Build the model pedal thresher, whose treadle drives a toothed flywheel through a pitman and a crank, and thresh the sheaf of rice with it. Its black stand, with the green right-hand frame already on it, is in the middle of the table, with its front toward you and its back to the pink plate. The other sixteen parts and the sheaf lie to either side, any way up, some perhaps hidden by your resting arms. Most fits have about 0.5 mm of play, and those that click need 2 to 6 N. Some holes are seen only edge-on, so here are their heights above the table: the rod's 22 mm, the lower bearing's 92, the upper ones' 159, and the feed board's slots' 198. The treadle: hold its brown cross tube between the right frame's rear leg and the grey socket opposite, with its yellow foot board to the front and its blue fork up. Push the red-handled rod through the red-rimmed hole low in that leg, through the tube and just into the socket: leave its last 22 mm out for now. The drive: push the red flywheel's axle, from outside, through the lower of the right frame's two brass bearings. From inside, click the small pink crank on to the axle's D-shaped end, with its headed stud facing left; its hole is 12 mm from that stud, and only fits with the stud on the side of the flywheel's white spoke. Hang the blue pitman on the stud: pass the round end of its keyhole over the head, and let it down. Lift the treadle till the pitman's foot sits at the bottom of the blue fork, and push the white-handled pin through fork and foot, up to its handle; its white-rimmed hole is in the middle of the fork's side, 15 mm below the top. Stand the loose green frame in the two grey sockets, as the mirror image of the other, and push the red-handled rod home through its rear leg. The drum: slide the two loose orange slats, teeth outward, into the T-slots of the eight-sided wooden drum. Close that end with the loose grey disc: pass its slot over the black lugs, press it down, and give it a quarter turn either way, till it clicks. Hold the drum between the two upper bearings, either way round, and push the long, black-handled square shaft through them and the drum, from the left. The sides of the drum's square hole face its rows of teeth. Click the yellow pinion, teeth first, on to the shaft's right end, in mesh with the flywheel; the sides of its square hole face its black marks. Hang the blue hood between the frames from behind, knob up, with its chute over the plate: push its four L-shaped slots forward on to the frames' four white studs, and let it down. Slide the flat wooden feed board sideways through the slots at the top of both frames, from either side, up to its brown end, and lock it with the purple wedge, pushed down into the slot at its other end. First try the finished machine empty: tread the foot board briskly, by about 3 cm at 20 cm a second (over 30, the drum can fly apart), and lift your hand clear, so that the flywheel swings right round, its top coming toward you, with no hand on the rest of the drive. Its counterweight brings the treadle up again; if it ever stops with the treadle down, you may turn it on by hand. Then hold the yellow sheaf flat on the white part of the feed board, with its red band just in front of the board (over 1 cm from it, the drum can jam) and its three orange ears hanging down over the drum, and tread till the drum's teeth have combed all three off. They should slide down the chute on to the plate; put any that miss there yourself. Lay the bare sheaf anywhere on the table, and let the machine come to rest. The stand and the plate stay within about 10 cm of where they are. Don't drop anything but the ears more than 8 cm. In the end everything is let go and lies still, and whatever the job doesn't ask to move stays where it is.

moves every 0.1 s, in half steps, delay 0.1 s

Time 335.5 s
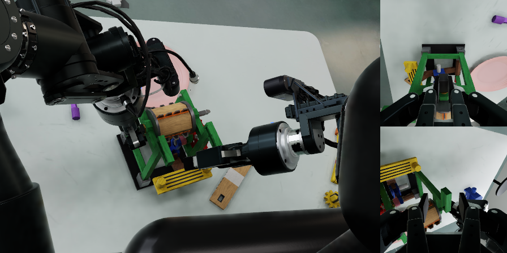C558 R544652320435575513426441468045e628557311 L521672339529595511539500408016e472565301

R512470560508524529500
R523476566511526524500e560534490
R520486545506518515500
R526492544507516511500
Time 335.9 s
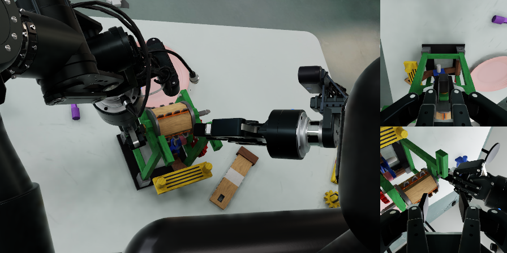C558 R547647332426561527433430475045e639562309 L521672339529595511539500408016e472565301

R537494555511520512500
R540498560511522510500
R545504555511522506500
R551506553512522504500
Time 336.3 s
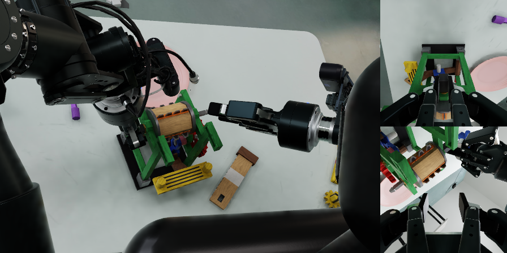C558 R555646343427553543434428478045e645566308 L521672339529595511539500408016e472565301

R554510552510522503500
R536506535508514503500
R538512529506512501500
R551514537510516499500
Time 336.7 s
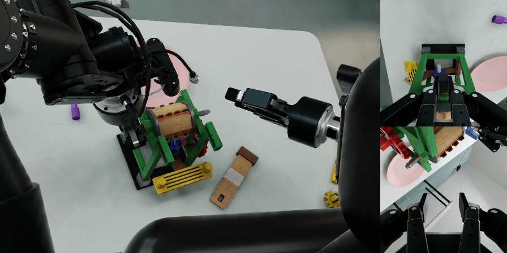C558 R563647351432549554433428481045e649569306 L521672339529595512539500408016e472565301

R565520543510520497500
R543514526506512497500e521522491
R543516522507512495500e524522489
R557520526509516495500
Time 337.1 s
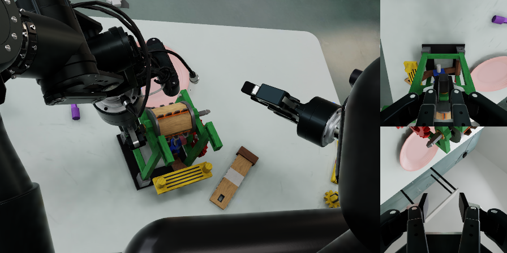C558 R573650357439546564430431483045e652572305 L521672339529595512539500408016e472565301

R569528529509518493500
R544520518505510495500
R545522512505508495500
R559526514509510491500e522524485
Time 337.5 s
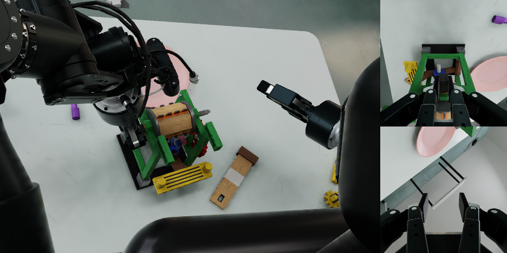C558 R583653362446544572426435485045e655575303 L521672339529595512539500408016e472565301

R573534514508514489500e527530481
R549522509505512493500
R548524504505510491500
R557530500506508489500
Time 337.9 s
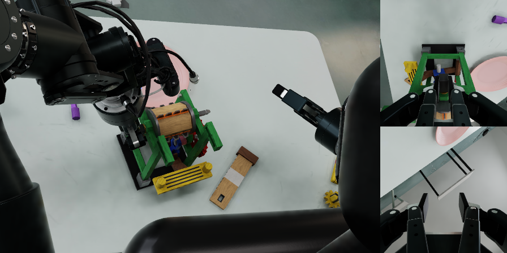C558 R594658364455543578420441487045e658579300 L521672339529595512539500408016e472565301

R569538499504510486500e521526479
R546526500503506490500e521524477
R549530493501506490500
R556534485504506486500
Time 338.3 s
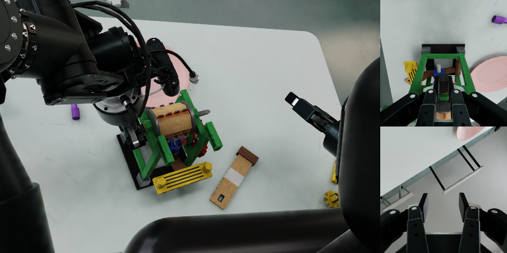C558 R605664364462544581416448489045e662583297 L521672339529595512539500408016e472565301

R569540485504506482500
R550530489502506488500
R547530482500504488500
R552534475500502484500
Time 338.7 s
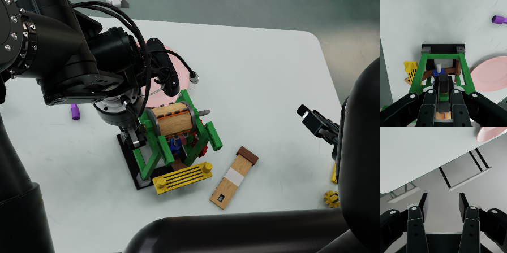C558 R614669361468545583411456489045e665587292 L521672339529595512539500408016e472565301

R567542471501504480500
R545530480500502488500
R544532472496502487500
R545534466498498484500
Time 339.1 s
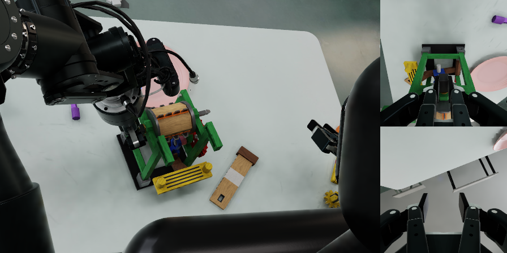C558 R624675356474548584406466490045e667589287 L521672339529595512539500408016e472565301

R556540459496498481500
R543532467496500487500
R537528467496498487500
R540532457496494483500
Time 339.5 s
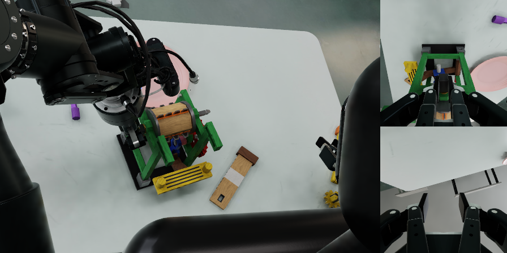C558 R631681350477552582404476488045e669591283 L521672339529595512539500408016e472565301

R552540446494494481500
R535530462494496487500
R532528458492496487500
R533528450492492485500
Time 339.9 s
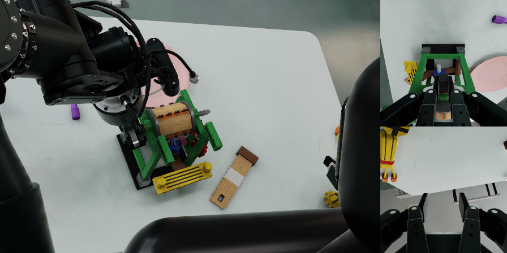C558 R638687342479556580402486484045e670591280 L521672339529595512539500408016e472565301

R543536439490492483500
R530524460493494489500
R523522461493494491500
R521520461493492489500
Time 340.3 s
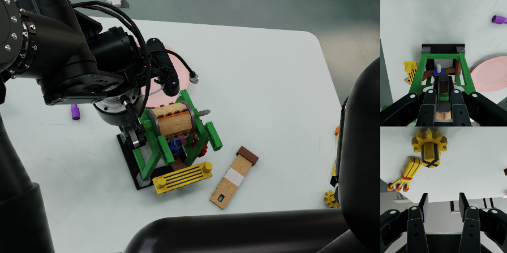C558 R644692333479562576403493479045e670591278 L521672339529595512539500408016e472565301

R524522459493494489500
R519516466495494491500
R516514472495496495500
R513510478495498495500
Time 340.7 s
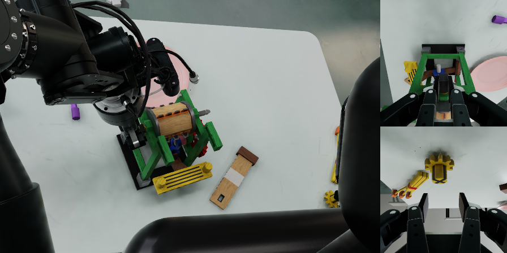C558 R647696326480566572403498475045e671591276 L521672339529595512539500408016e472565301

R510508483497498496500
R508508483497496496500
R506508483
R508506485496498497500
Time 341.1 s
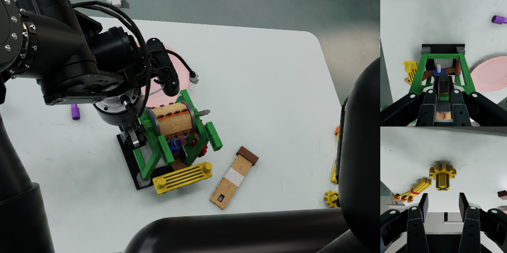C558 R649697324480568571404500473045e671591276 L521672339529595512539500408016e472565301

R508508483496498497500
R508506487
R503504490
R501502494
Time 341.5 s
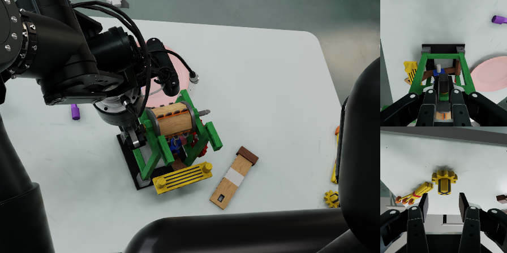C558 R650697321480569570404501472045e671590275 L521672339529595512539500408016e472565301

hold
hold
hold
R497512510
R493522519498498500500
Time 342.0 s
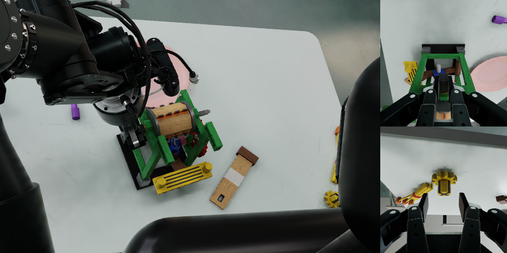C558 R650698321480569570404501472045e671591275 L521672339529595512539500408016e472565301

R494518517
R494512517
R496516516
R496514516
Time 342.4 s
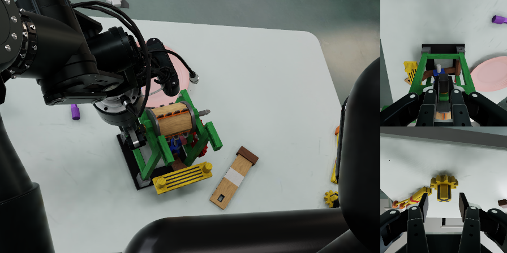C558 R649702325480570569404501471045e671594276 L521672339529595512539500408016e472565301

R496512512
R497508510
R497508510e502512488
R497510510e502514486
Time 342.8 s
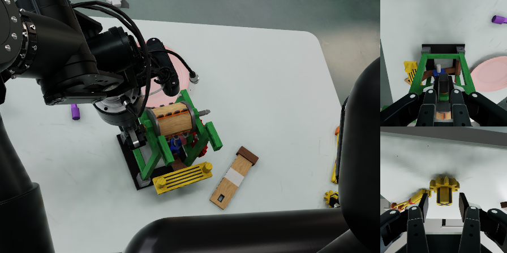C558 R648703328479569570404501471045e671597276 L521672339529595512539500408016e472565301

R498516502
R498512500
R500504500500500500463
R500500500500500498463
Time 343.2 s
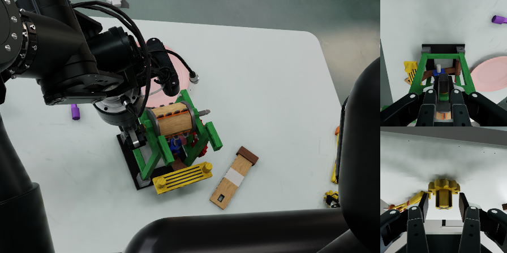C558 R648705328480569569404501471033e671598275 L521672339529595512539500408016e472565301

R500500500500500498476
R498502500500500500487
R500502498500500500487
R500502500500500500487
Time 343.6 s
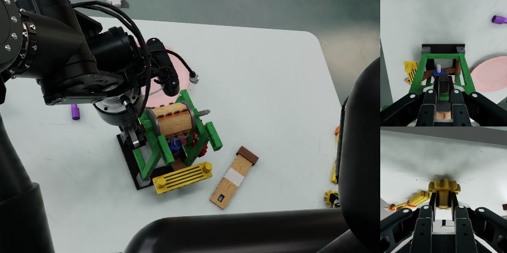C558 R648705328480569569404501471023e671597275 L521672339529595512539500408016e472565301

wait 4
R498478500
R496456501498502502490
R477466519497508510490
R456488539496514518490
R439496546495516524490
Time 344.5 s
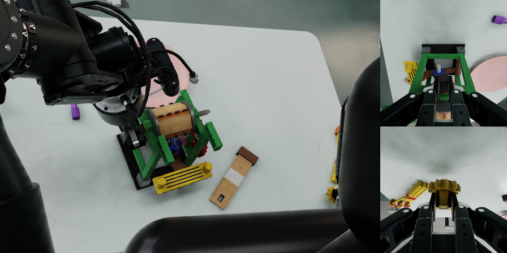C558 R644700331480570568403495478023e671594275 L521672339529595512539500408016e472565301

R433494547495516525490
R444492541497512520490
R445486537495512520490
R442482539493514521490
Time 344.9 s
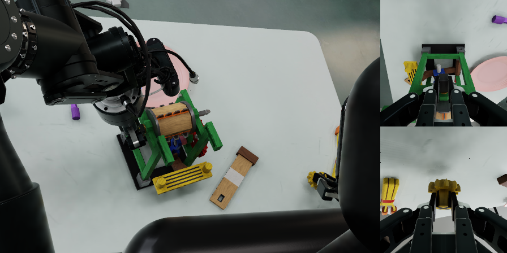C558 R633699339477571567403479490023e671598277 L521672339529595512539500408016e472565301

R445478537495512520490
R443476531493512519490
R437472530489512523490
R442472528493508521490
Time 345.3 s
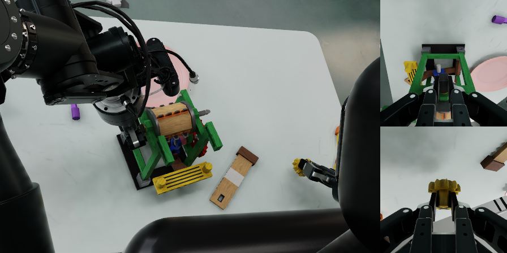C558 R622695345473572564407464501023e670600279 L521672339529595512539500408016e472565301

R444468523491508519490
R439468516485508522490
R441466518489506521490
R444466513489504519490
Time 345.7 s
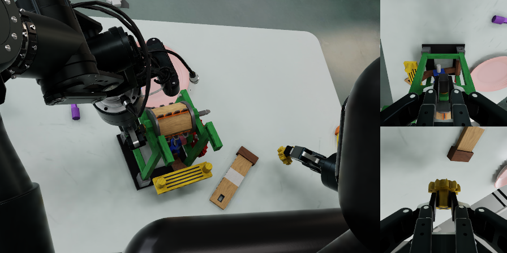C558 R611690349467573560413452511023e670600281 L521672339529595512539500408016e472565301

R437464504485504520490
R445466507487502518490
R443466502485500518490
R440464498481500522490
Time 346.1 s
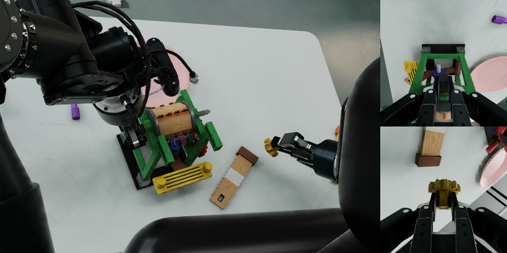C558 R600684348458575552421442520023e669602283 L521672339529595512539500408016e472565301

R448468499488500516490e497514506
R450468499484498516490e495516509
R437466487474498525490
R439458502476498527490
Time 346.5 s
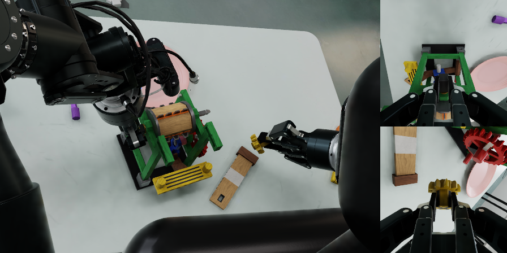C558 R588677347447574540430434529023e668604286 L521672339529595512539500408016e472565301

R445464505476498525490
R449466515476500525490
R453470518476500527490
R462476529478502529490
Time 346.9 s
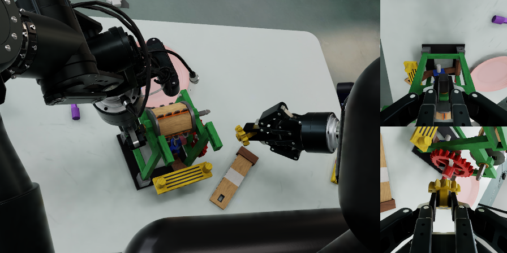C558 R577671348432569526444429542023e665608291 L521672339529595512539500408016e472565301

R469484536478504527490e479514537
R476496543478508527490e475514539
R482500546480510526490
R490504529488506515490
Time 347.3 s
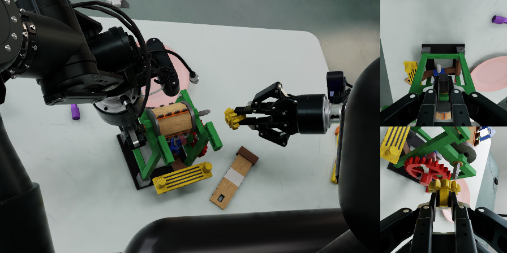C558 R572669355420557519461427556023e661612297 L521672339529595512539500408016e472565301

R495510524490504511490
R495512522490506511490
R497514522491506509490e485504518
R496508512493504507490e490496515
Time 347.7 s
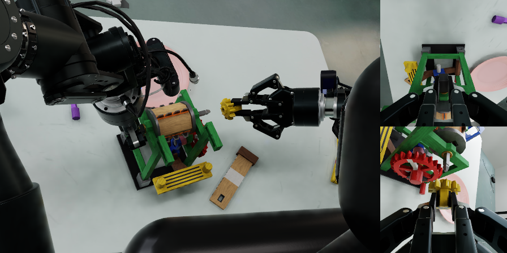C558 R571671359417552518469429563023e658615300 L521672339529595512539500408016e472565301

R495504507
R488502500
R486504500500502502490
R484502498
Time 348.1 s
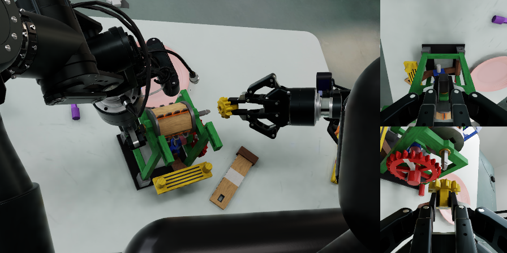C558 R569672361416551519471429564023e656615302 L521672339529595512539500408016e472565301

R484504496498500502490
R488502496
R496502499e499490508
Re499488506
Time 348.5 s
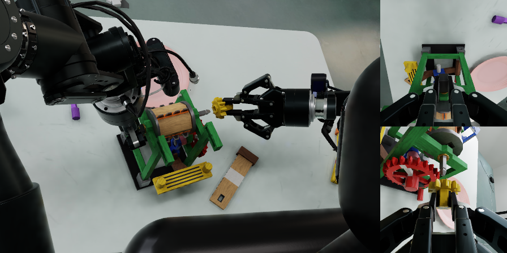C558 R567672360416550518472429565023e656616303 L521672339529595512539500408016e472565301

R504500503
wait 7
R496498499
R492500497
R491500495
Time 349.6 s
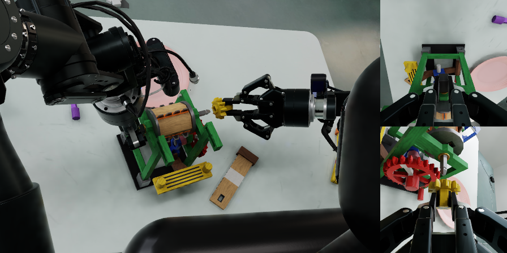C558 R567672360416551519472429564022e656615303 L521672339529595512539500408016e472565301

R489502492500500498490
R489502492
R489500494
R489500494
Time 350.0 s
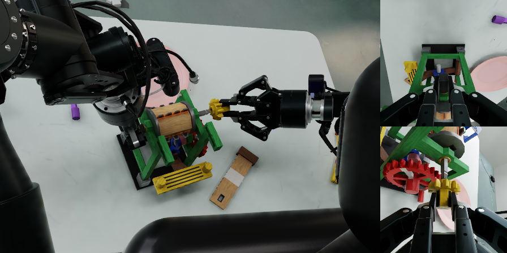C558 R566673359416551519471429564022e656615303 L521672339529595512539500408016e472565301

R487500494
R487500494
R489500494
R491498495
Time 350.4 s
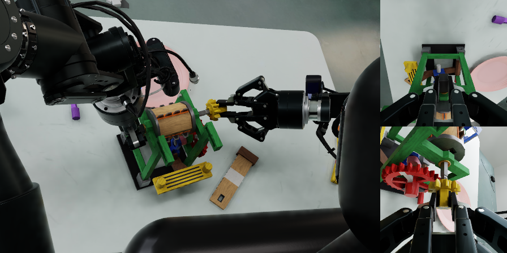C558 R564673358416551519471429564022e655615303 L521672339529595512539500408016e472565301

R494500497
hold
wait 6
R492500497
R487500494
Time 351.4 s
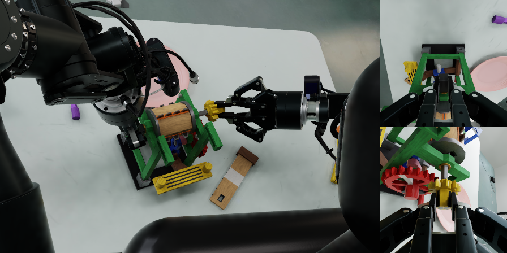C558 R563673358417552519471429564022e655615304 L521672339528595511539500408016e472565301

R483500492
R485500492
R489500492
R487500492
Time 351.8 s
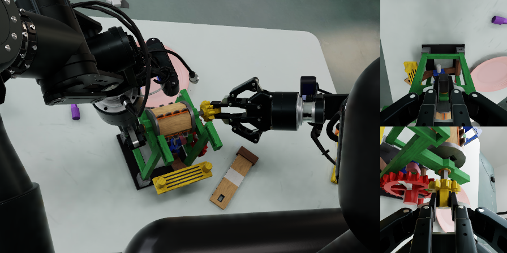C558 R561673357417552520471429564022e655616304 L521672339528595512539500408016e472565301

R487500490
R485500490
R484500488 L506498501
R482498485 L510498501
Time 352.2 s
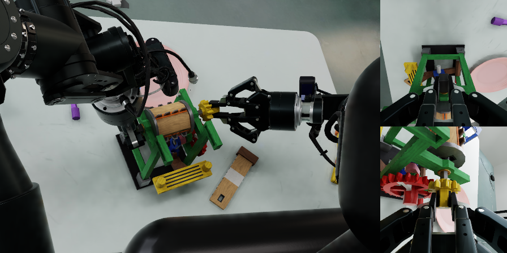C558 R560673358417552521472429564022e654616304 L521672339528595511539500408016e472565301

R482498483 L510498501
R484498484 L512498502
R484498484 L512498502
R486498484 L512498502
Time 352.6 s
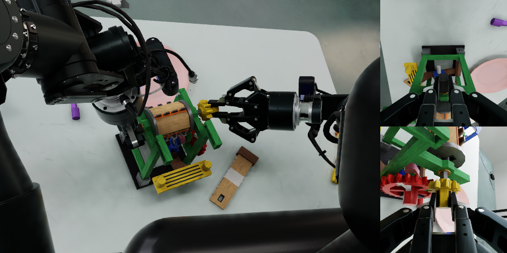C558 R559673358417552521472429564022e654616304 L520672339527596511539500408016e472565301

R486498484 L512498502
R486498484 L512498502
R486498484 L512498502
R486498484 L512498502
R486498484 L512498502
R486498484 L512498502
R486498484 L512498502
R486498484 L512498502
R486498484 L512498502
R495498491498494502490 L506498499
R502498498498492502490 L502498498
R502498500500492502490
R500498498
R499496496
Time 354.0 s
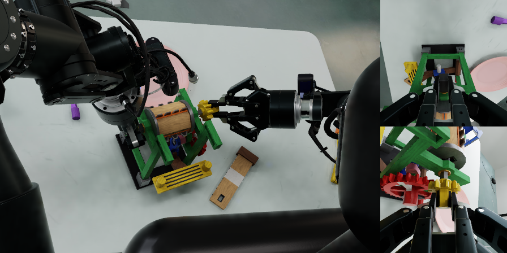C558 R560673358416552518470429564022e653616305 L521672339528595512539500408016e472565301

R498496498492500497490
R496498499485500494490
R496500501489498494490
R496500501e492484515
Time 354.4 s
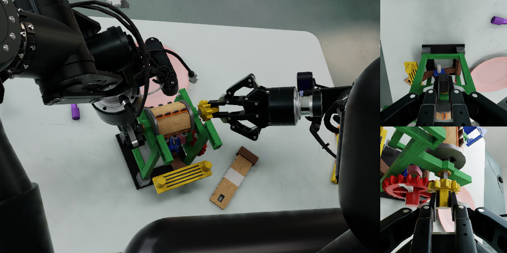C558 R559673358418555514467435568022e653615306 L521672339528595512539500408016e472565301

R496502497504500503490e499486506
R499502494510500503490
R499500494513500506490
R501500492515500508490
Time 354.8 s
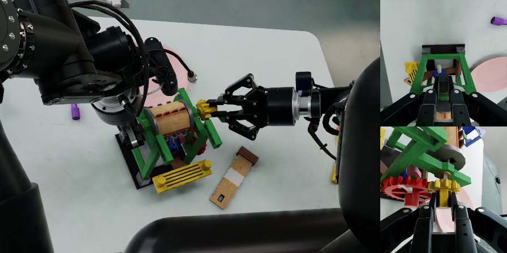C558 R559673358417552518470430564022e653614307 L521672339528595512539500408016e472565301

R501498494513498508490
R501498494511498506490
R498498498
R496500497498500500490
